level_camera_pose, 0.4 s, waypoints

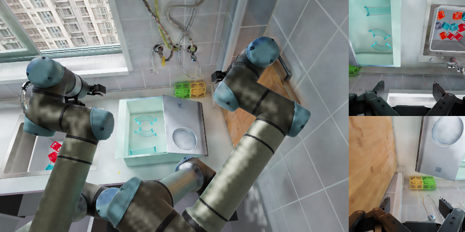R 196 629 566, -5 87 49, -100 -1 -8, 88. L -343 644 515, -5 88 47, -100 -1 -9, 88. Camera 1266, -2 84 54, 100 2 0
R549657392495587549400499492088 L414661379495588547400499491088

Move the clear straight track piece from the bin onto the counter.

L418666379501591542400498506045
